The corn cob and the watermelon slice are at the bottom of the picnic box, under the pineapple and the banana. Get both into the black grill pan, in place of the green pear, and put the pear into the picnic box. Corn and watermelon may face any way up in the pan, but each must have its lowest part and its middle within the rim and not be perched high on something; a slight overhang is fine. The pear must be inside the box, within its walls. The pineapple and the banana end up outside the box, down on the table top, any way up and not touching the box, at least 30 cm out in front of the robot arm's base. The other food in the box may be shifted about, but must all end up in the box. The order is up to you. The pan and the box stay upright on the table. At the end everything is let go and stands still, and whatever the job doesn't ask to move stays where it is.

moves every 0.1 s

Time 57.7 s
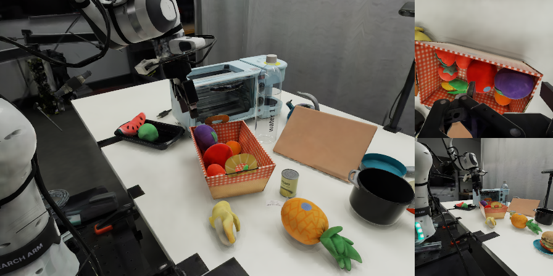C530 R486584426521597485465521591089e425457347

R530500476503506500500
R535501473503507499500
R528500477502505499500
R530500477502505499500
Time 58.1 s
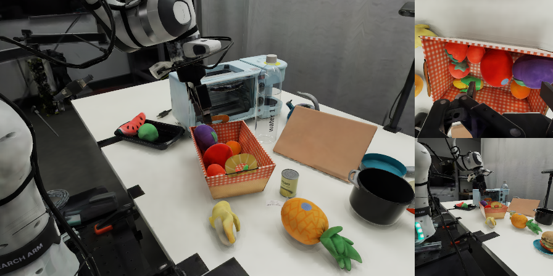C530 R496585420520597487474519595089e426457346

R533501477502505499500
R538502474502506499500
R531502479501504499500
R532507479501503500500
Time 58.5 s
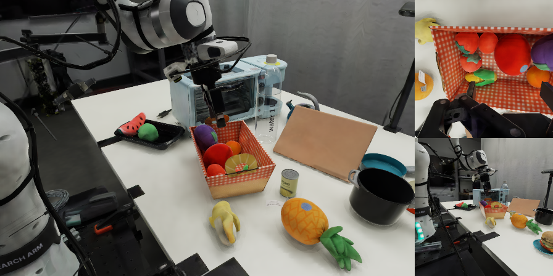C530 R506584413520597488483516597089e428457345

R532511481501503500500
R531512482
R529515484
R525515488
